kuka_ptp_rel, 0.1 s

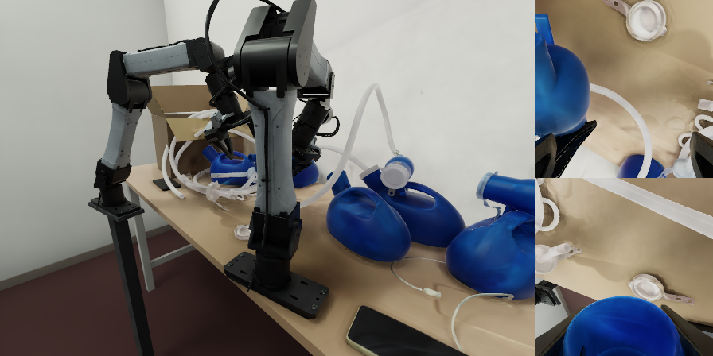R joints 10 85 70 -78 -27 18, 220 -195 154, -12 44 -89, -18 -89 -41, 53. L joints -70 116 121 -75 -3 100, 165 -115 213, 16 -31 -94, -16 93 -33, 97. Camera -312 -514 333, 78 54 -30, 57 -82 0

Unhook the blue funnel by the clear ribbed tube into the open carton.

R: PTP_REL {A1 1.92, A2 1.80, A3 0.77, A4 0.19, A5 -1.39, A6 1.35}
R: GRIP(12.4)
L: PTP_REL {A1 -0.26, A2 -0.09, A3 -0.34, A4 0.23, A5 -0.15, A6 0.00}
L: GRIP(97.8)
